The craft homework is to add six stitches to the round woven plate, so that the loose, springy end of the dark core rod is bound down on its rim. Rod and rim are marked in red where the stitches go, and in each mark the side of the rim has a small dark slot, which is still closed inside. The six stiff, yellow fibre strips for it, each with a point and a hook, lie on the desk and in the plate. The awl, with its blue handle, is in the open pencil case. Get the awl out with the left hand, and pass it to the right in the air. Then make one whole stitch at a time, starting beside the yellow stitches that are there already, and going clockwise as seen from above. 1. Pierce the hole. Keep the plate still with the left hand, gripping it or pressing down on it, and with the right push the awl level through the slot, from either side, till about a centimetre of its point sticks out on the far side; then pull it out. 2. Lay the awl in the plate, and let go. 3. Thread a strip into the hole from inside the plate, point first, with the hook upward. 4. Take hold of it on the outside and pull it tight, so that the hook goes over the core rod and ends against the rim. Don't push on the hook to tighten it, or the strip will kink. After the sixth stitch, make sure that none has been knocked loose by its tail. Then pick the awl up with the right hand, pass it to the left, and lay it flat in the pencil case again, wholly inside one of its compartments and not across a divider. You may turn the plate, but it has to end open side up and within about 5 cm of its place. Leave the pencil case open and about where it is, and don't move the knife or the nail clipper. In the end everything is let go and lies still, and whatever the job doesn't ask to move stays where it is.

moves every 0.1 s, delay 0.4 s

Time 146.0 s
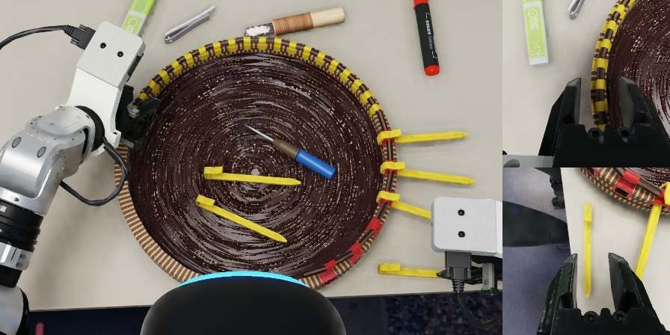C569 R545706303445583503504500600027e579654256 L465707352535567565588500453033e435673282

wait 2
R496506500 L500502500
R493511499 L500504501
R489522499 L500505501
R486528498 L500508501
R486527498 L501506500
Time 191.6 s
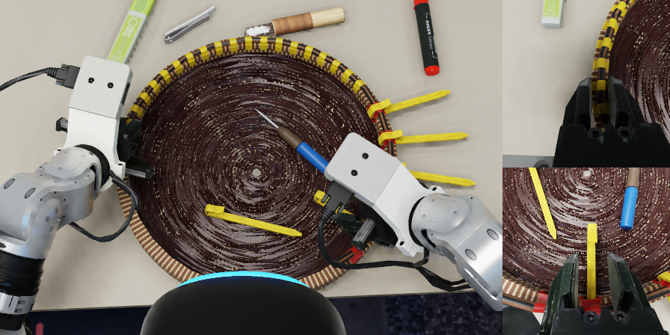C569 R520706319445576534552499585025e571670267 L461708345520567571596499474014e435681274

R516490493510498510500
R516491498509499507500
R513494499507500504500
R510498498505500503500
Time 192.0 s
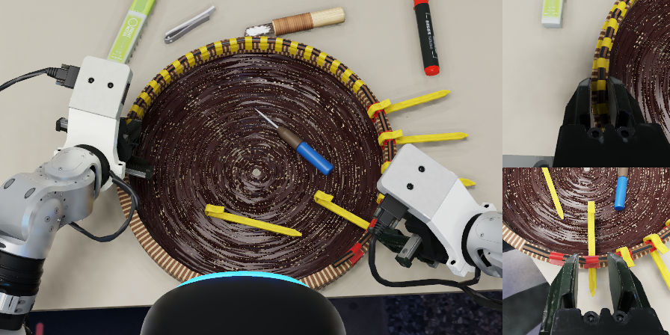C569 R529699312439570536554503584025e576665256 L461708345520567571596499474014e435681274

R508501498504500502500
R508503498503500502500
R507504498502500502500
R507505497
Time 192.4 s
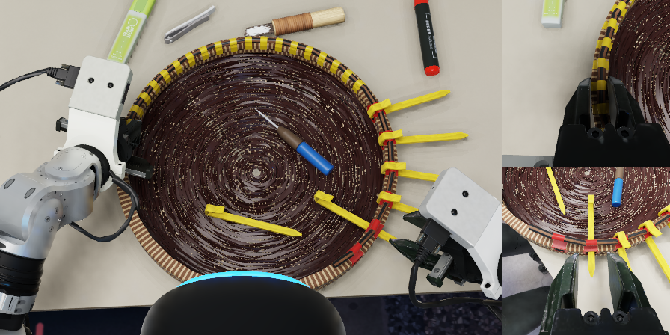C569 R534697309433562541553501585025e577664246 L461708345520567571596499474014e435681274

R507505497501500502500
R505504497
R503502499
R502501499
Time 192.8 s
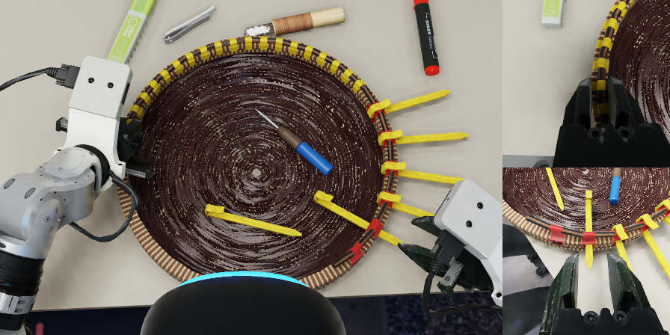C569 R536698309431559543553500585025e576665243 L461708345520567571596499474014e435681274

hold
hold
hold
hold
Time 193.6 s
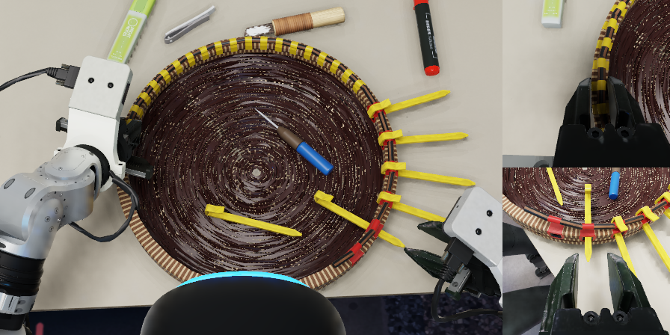C569 R538700308431558543553500585025e576666242 L461708345520567571596499474014e435681274

R486523506
R486520506
R488515504
R493508502499500499475
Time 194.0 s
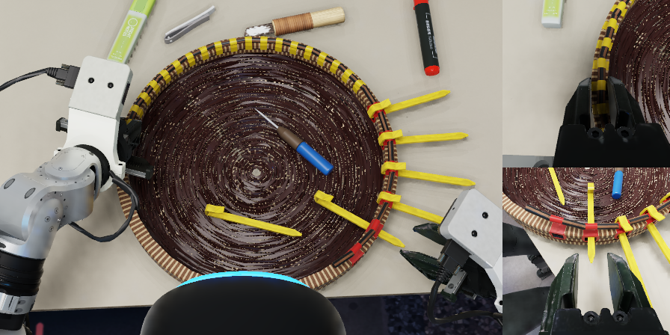C569 R536702308430557543552501585025e575667242 L461708345520567571596499474014e435681274

R497505500499500499475
R499502500499500499486
R499501500500500500494
R499501499500500500494
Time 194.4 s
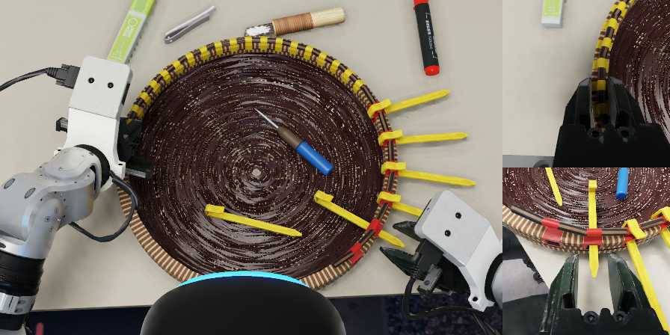C569 R532707310430557543552499585020e573672244 L461708345520567571596499474014e435681274

R499501499500500500494
R502501498501499502494
R504502496502499505494
R511503493505499509494
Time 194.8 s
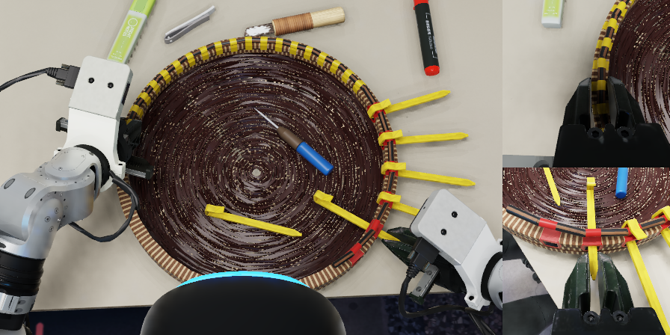C569 R532708310431557544553499585007e573672245 L461708345520567571596499474014e435681274

R516503490507499512494
R521503487507499510494
R522503487504499506494
R517501491502499503494
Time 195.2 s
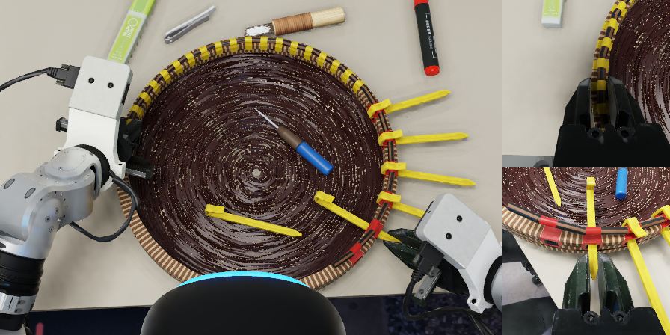C569 R533708310428553545553499585007e572673243 L461708345520567571596499474014e435681274

R514500492
R513500493
R512500493
R508499496
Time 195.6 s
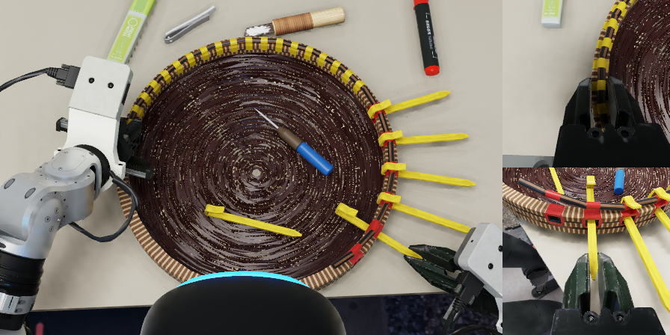C569 R539709306423542547551499586007e570674239 L461708345520567571596499473014e435681274

R507499497
R508499496
R509499495
R507499497
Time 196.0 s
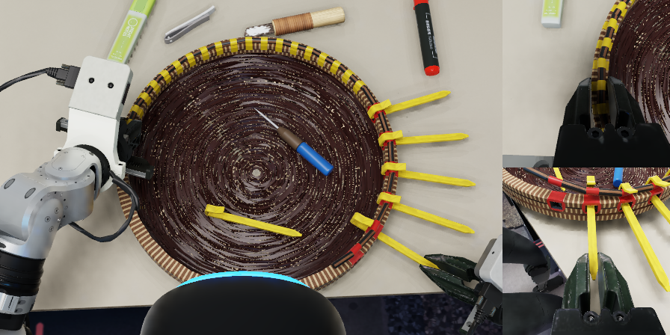C569 R542709304422541547551499586007e570674238 L461708345520567571596499473014e435681274

R506499497
R507499497
R506499498
R505499499
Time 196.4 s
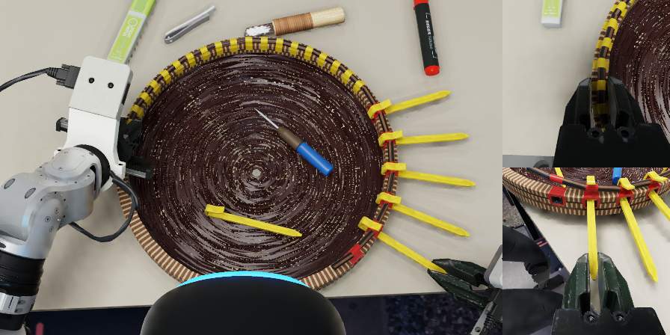C569 R544709303422541547551499586007e570673237 L461708345520567571596499473014e435681274

R503499499
R502499499
R502499500
R502499500
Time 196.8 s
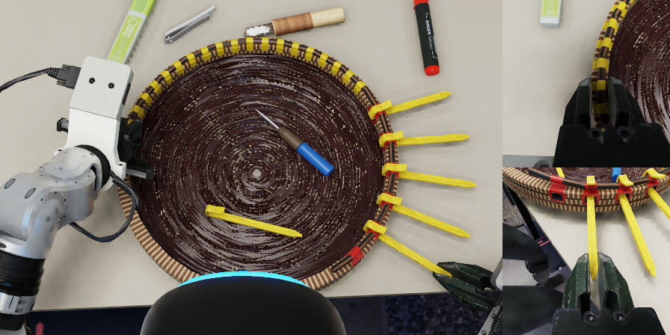C569 R546709302422541547551499586007e570673237 L462708345520567571596499473014e435681274

hold
hold
R501499500500501500520
R501499501500501500520
R500500500500500500515
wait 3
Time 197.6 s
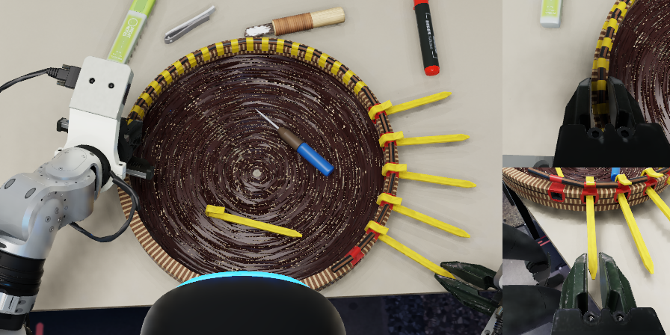C569 R546709301422541547552500586016e570673237 L462708345520567571596499473014e435681274

hold
R497493503
R495485505500500499500
R487478513499499497500
R480476521498500496500
R478479522497500496500
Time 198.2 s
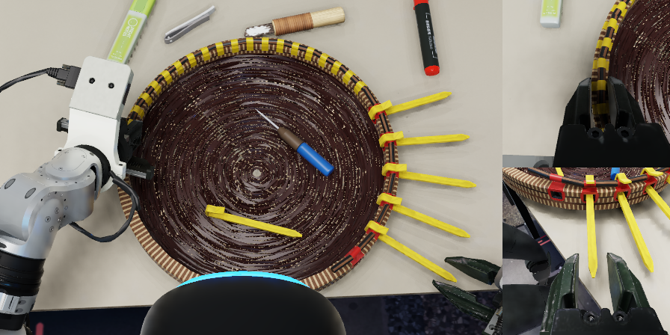C569 R546709301422541547552500586025e571672237 L462708345520567571596499473014e435681274

R476482523496500496500 L499500499500499500490
R475485523495500495500 L498500498500498500490
R474486525495499494500 L498500496500497500490
R473493525494500494500 L498500493500496500490
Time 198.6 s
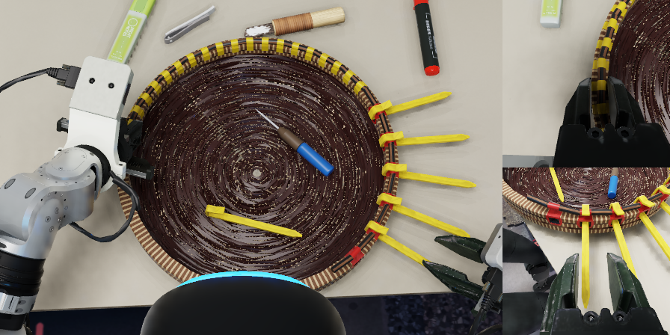C569 R542702306423544546550499586025e573669240 L462708345520567571596499473014e435681274

R473498526494500494500 L498500491500495500490
R474503524494500494500 L498500490500494500490
R475510524493500493500 L499500490499494500490
R476517525493501493500 L499500490499494500490
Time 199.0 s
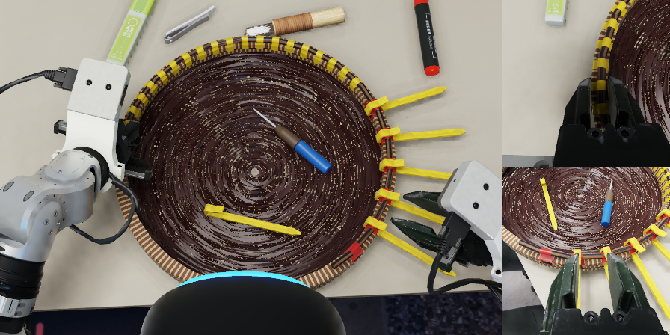C569 R532695316425550543549498587025e576667250 L461708344518567572597500476014e436681273

R478520527494501492500 L499500490499495499490
R480521525495501492500 L498500490500495500490
R484520523496501493500 L500500491500495500490
R488517520497501494500 L501500492500496499490
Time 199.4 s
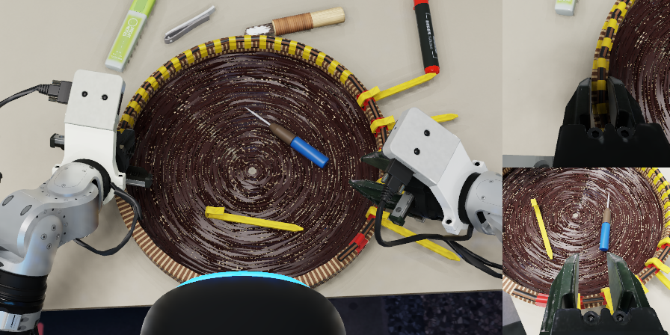C569 R521694325427556539547499588025e573668265 L459708341511567573599500484015e437684270

R491513518498501495500 L501500493
R492509515499501495500 L502500494500498499490
R495505511500500497500 L503500496
R496503510 L504500497
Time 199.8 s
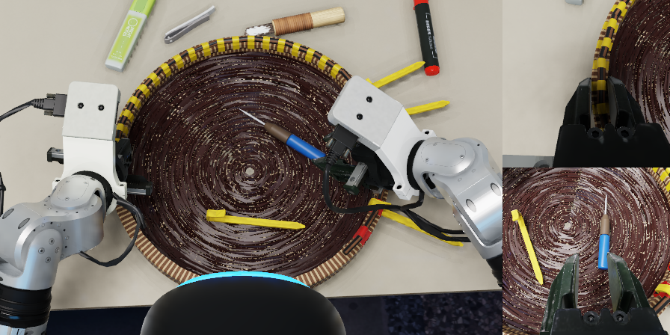C569 R513700333430563535546502589025e566671277 L458708339506567574600501492015e438686268

R496501510501500498500 L504500497
R493499511 L504500497500500499490
R494499510 L504500497
R495500509501500498500 L504500497500500499490
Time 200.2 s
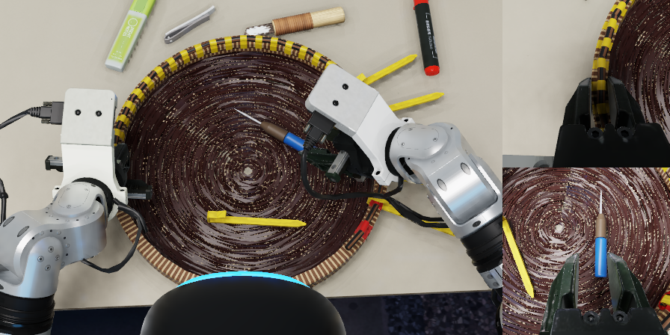C569 R511704337433567533547503588025e561671281 L457708337503567574600501495015e439687267

R494499510 L504500497
R495497508 L504500497500500499490
R497497506 L504500498
R498495505 L504500498
